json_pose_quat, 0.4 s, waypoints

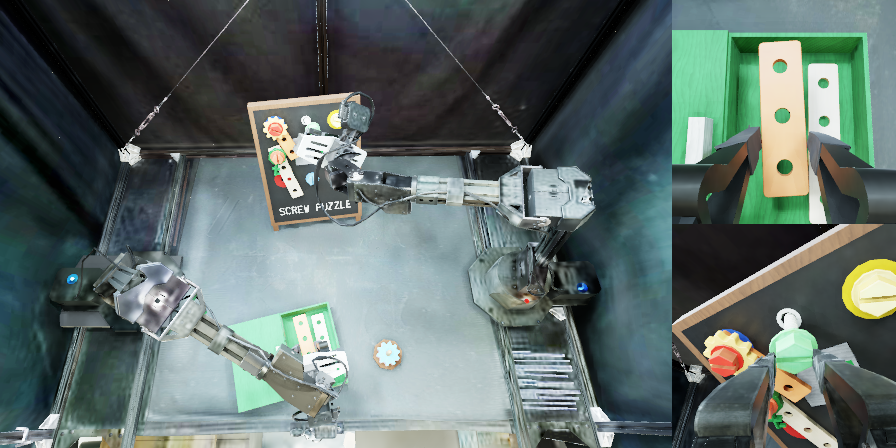R 263 20 300, 86 37 -35, 12 -82 -55, 23. L -148 42 62, 48 13 -87, 24 -97 -1, 31. Camera -286 -20 962, 44 -1 -90, -1 -100 0
{"right": {"position": [0.263, 0.020, 0.300], "rotation": [0.281, -0.816, 0.095, -0.496], "gripper": 0.023}, "left": {"position": [-0.148, 0.042, 0.062], "rotation": [0.038, -0.959, -0.117, -0.257], "gripper": 0.031}}

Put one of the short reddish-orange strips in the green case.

{"right": {"position": [0.271, 0.024, 0.300], "rotation": [0.229, -0.831, 0.132, -0.489], "gripper": 0.000}, "left": {"rotation": [0.045, -0.958, -0.115, -0.259], "gripper": 0.000}}
